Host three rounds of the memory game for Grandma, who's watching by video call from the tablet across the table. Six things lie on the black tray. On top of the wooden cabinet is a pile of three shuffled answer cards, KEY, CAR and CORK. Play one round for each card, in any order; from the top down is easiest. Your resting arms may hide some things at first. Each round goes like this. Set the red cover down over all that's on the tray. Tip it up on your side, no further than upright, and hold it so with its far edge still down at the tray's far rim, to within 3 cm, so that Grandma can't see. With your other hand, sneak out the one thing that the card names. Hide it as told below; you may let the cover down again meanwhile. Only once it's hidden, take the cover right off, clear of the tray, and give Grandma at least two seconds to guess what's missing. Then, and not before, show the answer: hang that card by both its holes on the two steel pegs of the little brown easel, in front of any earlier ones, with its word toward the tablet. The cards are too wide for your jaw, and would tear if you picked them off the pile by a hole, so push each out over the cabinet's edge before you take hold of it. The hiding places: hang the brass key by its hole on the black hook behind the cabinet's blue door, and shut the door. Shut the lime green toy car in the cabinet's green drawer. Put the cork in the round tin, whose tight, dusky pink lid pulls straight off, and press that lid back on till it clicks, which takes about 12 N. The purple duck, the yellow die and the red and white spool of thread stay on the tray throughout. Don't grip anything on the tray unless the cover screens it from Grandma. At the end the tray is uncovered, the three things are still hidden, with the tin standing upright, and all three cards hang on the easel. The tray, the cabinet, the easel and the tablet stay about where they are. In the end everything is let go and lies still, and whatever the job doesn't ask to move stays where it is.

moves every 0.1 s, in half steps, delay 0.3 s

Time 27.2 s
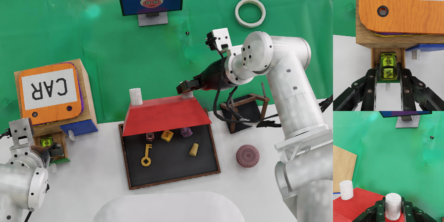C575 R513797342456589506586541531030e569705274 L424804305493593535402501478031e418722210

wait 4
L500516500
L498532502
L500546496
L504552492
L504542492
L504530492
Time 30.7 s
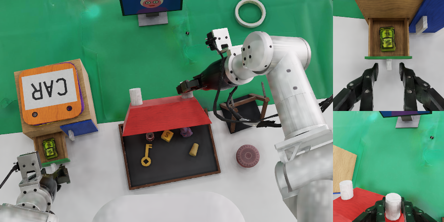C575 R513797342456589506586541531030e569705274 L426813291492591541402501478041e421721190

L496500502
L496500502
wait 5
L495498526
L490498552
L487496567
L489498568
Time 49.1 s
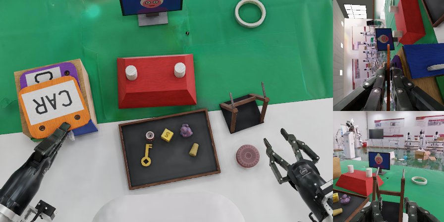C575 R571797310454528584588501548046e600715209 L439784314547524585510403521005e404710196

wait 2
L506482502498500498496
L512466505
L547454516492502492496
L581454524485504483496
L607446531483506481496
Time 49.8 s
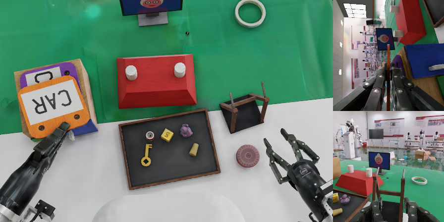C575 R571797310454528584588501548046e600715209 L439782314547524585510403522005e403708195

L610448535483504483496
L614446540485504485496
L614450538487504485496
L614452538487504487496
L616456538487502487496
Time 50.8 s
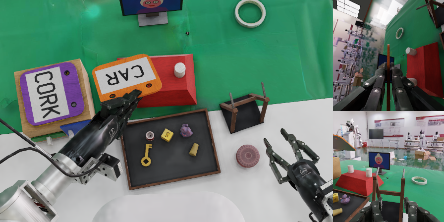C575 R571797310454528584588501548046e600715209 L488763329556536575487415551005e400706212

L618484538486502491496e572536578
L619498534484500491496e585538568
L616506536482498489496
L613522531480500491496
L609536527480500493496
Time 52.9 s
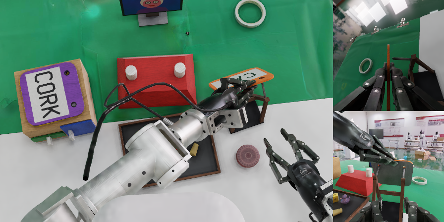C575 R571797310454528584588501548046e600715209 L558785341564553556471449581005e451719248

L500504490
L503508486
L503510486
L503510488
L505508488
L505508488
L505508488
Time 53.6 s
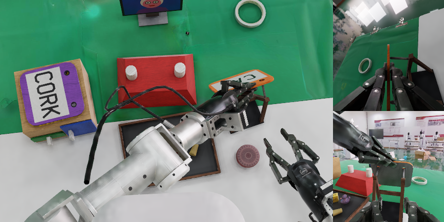C575 R571797310454528584588501548046e600715209 L558786339564553556471448581005e451720247

L502506492
L502502496
hold
hold
hold
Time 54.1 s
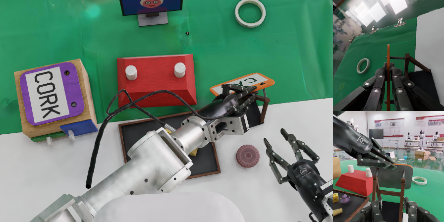C575 R571797310454528584588501548046e600715209 L558787338564553556471449581005e451721245

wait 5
L502504494498500500496
L503508488494500500496
L505510486492500498496
L505510488494500498496
L498504500498500500514
L496500506498500500509
L494498508500500500506
L492502508
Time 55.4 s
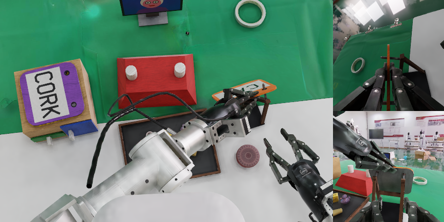C575 R571797310454528584588501548046e600715209 L560789335564554554470453583005e452721245

L482496497
L475488489
L471484483
L473484481
L482492489
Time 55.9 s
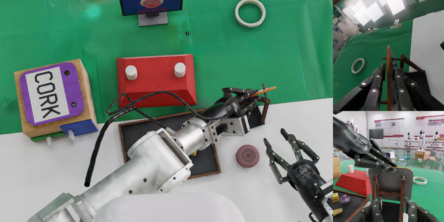C575 R571797310454528584588501548046e600715209 L559788334565554553470453583013e450721245

L492500498
L494504502
L494504502
L494504502
L494504502
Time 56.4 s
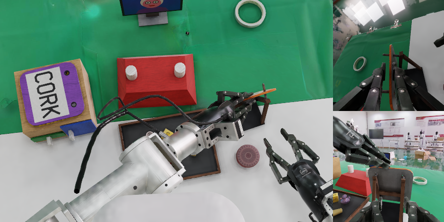C575 R571797310454528584588501548046e600715209 L556785331565554553470453583013e445722242

L494504502
L496504500
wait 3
L485492483498496502505
L474484465494494502505
L481486439488490497519
L485494427486486497517
L492522410482482491530
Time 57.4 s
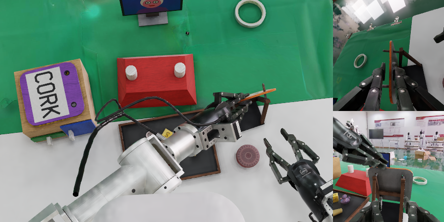C575 R571797310454528584588501548046e600715209 L552785330563556554470454583015e445724239

L495540406483482485522
L499568404481484483532
L500580412483486481522
R496508498484504495510 L502594422479488483530
R488510493474504495510 L500564454484494491520
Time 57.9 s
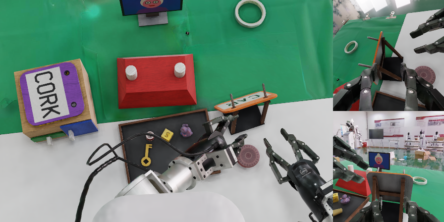C575 R571797310454528584588501548046e601714208 L549789311559559555456467583050e444730220

R469508478460502492508 L502560462484494489513
R469516478450506490511 L514574465473494485505
R469502482466504494509 L505566472478498495500
R465500482464504494507 L506558492480498495500
R475518479447512487510 L514534493484498493500
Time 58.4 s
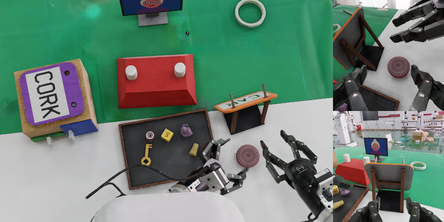C575 R570801309460549577590506542056e609705204 L550807297563560550445488583084e445731210

R463508484443510483509 L500518502
R459506486443512483514 L506494504
R464504492445512481510 L508494502
R468506498447514479510 L508494502
R470506505447514479506 L508494502
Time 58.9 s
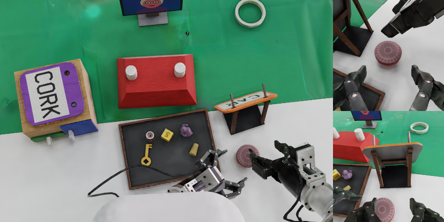C575 R564806303474582551595513528071e617695213 L550818293564564543444500583085e444730218

R474510507447518477500 L504496502
R483512513451518474500
R489506512473510485500
R495498512492504496500
R506502498
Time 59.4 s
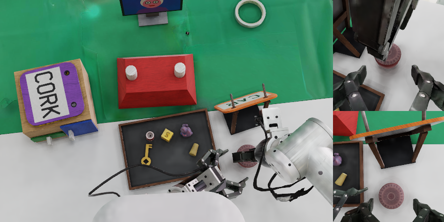C575 R558810299496600505600503509082e603709241 L551817294564564543444500583085e444730218

hold
hold
hold
R502514498 L514512509
R502528498 L525522517
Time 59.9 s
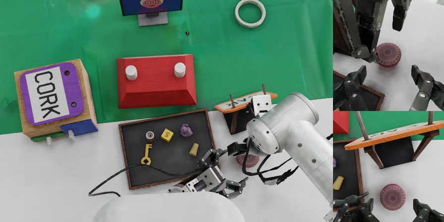C575 R557811301501600498600499505082e594711251 L551817294564564543444500583085e445730219

R502524496 L517520515
R502520494 L511520513
R500520498 L512520511
R500520496 L514516511
R500512498e504494506 L506512506
R502510498e506492506 L504510506
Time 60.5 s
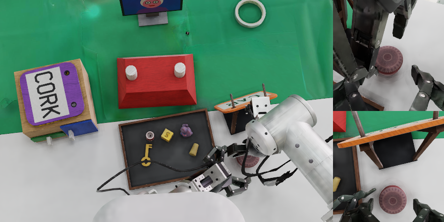C575 R557815301501600498600500505082e594712251 L556821297564563543444501583085e450730223

R506508502 L506510506
R504510500 L508510506
R502510500 L508510506
R500512500 L510510506
R498510498 L508508506
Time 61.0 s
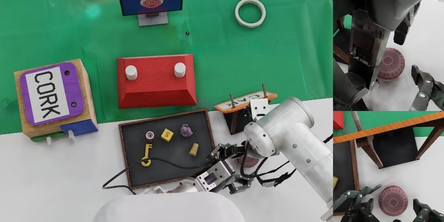C575 R557818300501600497600499505082e593712252 L558823299564564543444501583085e453729227

R496506496500498500461 L506502502500500500460
R494504496500498500461 L502498502500500500460
R494502498500500500469 L504496500500500498468
R496500496500500500482 L504496500502500498484
R496500498500500502482 L502498502502502500484
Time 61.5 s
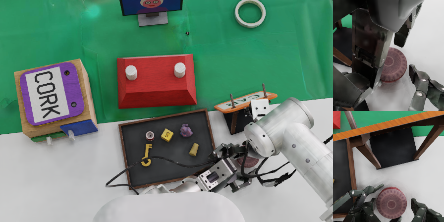C575 R558820301501600498600499505068e593712252 L559825300564564543444501583068e456728230

R496500496500500502482 L502498500500500500484
R494500496
R496500496
R496502494
R496502494
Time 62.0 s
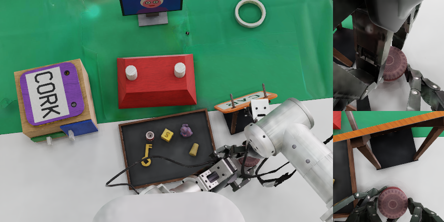C575 R558819301501600498600499505062e593712251 L559825300564564543444500583060e456728230

R496502496
R496500498
R496500498
R496500498
R496494498
R496486498 L502502500
R494480498
R490478498 L494506500
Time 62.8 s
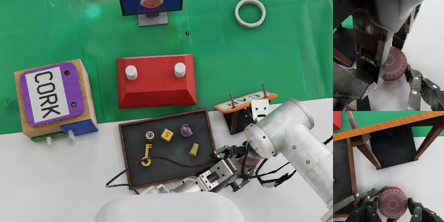C575 R558819301501600498600499505062e594712251 L559825300564564543444501583060e456728230

R488480499 L492506502
R494482502 L496500504
R506486508 L496500504
R508484510 L496502502
R508484508e511482513 L494504500
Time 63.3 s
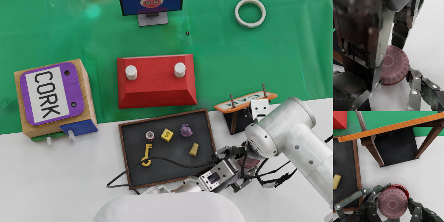C575 R557815299500600497600500506062e595711251 L560825299564564543444501583060e456728230

R508486510e511482515 L496504500
R511492513 L496504500
R508496508
R508498506
R508498506
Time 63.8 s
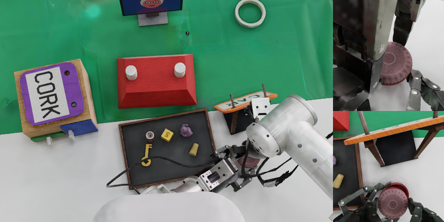C575 R557812299500600497600500505062e596708253 L560825300564564543444501583060e456728230

R508498506
R508498506
R506498506
R504500504
hold
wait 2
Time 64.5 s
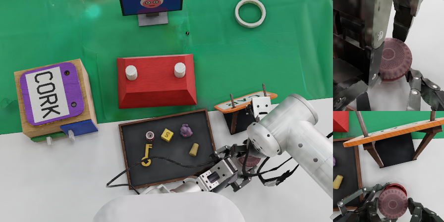C575 R557812300501600498600499505062e597708253 L560825300564564543444501583060e456728230

hold
R540500498 L500500500500500500524
R578500494 L500500500500500500524
R605500489 L500500500500500500521
R597500489 L500500500500500500507
R589506490 L481480487
R578510492 L461460474
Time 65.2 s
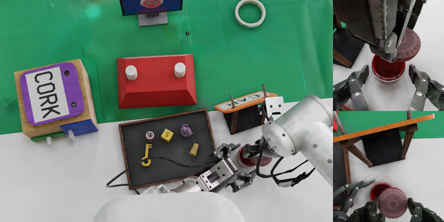C575 R567812300501600498600499506063e602705250 L560825300564564543444501583079e455728229

R551526490 L451456476500494500500
R530540493 L453456488502490500500
R508556492 L434458509506480500493
R502566492 L411462528510472502493
R498550492 L400466535512468501489
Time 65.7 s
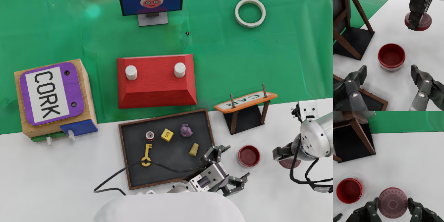C575 R585815299501600499600499505063e609701245 L551819297562564545442499582083e449730219

R500530492 L398470541516470499492e514494413
R500512496 L398474545518472499490
R498506496 L398478549516474497493
R498502496498498500520 L403480555518478495491
R498502496498498500520 L399486559518480495493
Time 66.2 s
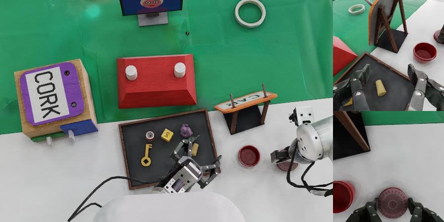C575 R586826299501600498600499505063e605705245 L529809307549558565426488566071e448731198

R498500498500500500517 L401492561514482495491
R498500498500500500506 L403488569514482493493
L408488576510486492491
L410492576506488492494
L414490584502490490495
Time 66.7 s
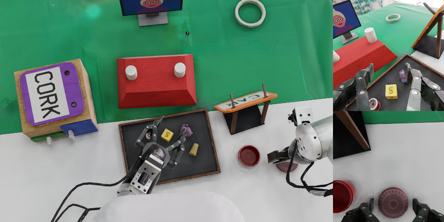C575 R586826298501600498600499505080e605705245 L505804322538544582414484548059e444730197

L420494584499492488500
L424496590491496488500
L429498595483498487500
L457494562490502496500
L487492525
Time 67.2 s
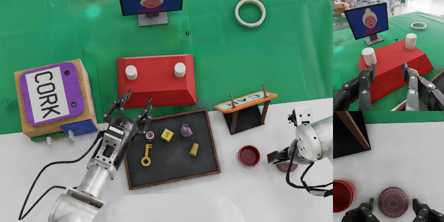C575 R586826298501600498600499505081e605705245 L483803342534539586408495539051e433728212

L506504496
hold
hold
hold
L509512516
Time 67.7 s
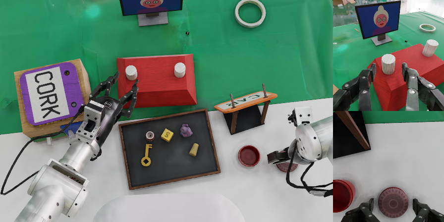C575 R586826298501600498600499505081e605705245 L476802352536542583408501539051e425722227

L516522535
L520518541
L514516537
L507510520500500502460
L504502506500500502460
L502500500500500502460
L504498500500500500471
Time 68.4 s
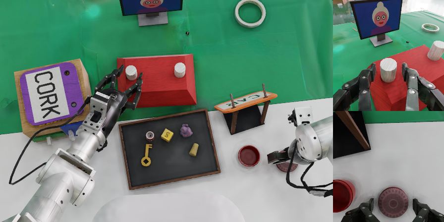C575 R586826298501600498600499505081e605705245 L479806359535543583408502538046e431722236

L504500500500500500471
L504500498500500500471
hold
hold
hold
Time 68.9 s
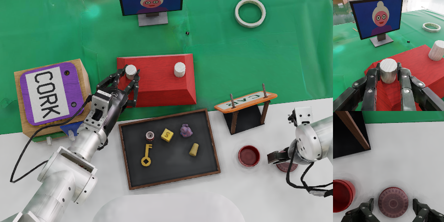C575 R586826298501600498600499505081e605705245 L479806359535543583408501538030e432722236

hold
L502462500
L502426498
L502420490
L507438478
L508468452500496498490
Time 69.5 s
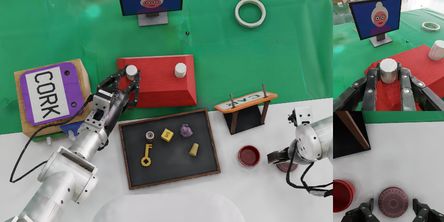C575 R586826298501600498600499505081e605705245 L479803358534544583408500538030e430722233

L509478438
L516490411500492496490
L517494397500492496490
L520502385498490496490
L515502387500490498490
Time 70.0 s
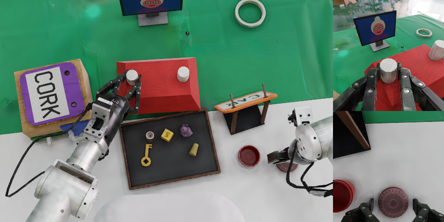C575 R586826298501600498600499505081e605705245 L481792348533543584407499537030e427725215

L520500385500490496490
L516502385500490498490
L515506399500492498490
L514514413498494498490
L507526444
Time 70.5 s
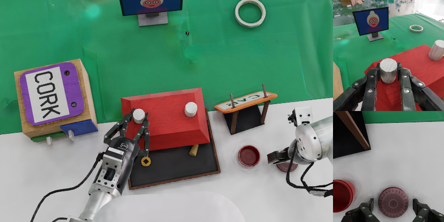C575 R586826298501600498600499505081e605705245 L486791321527542586405500530030e440726186

L506534468500496498490
L501546488
L500556494e493514528
L498544502e487514529
L502526504
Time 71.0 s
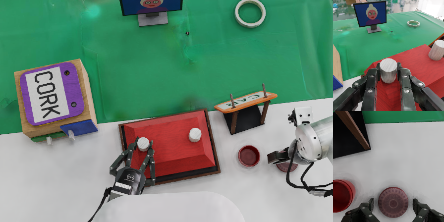C575 R586826298501600498600499505081e605705245 L488797306524542588404501526030e449722173

L502510504
L500502504
L500500504
hold
hold
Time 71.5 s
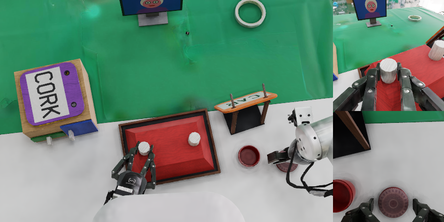C575 R586826298501600498600499505081e605705245 L488805305524542588403501526030e448724177

L500492504496500500490
L498484506492500498490
L493474512482500495490
L491468520474500493490
L491458530468500492490
L490456540464500492490
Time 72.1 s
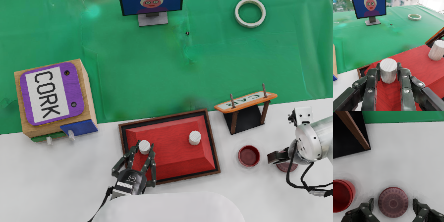C575 R586826298501600498600499505081e605705245 L489804306525547585404503526030e448724177

L490454550464498492490
L491454556464498492490
L491460562464500490490
L489464566466500490490
L483476567464498492490
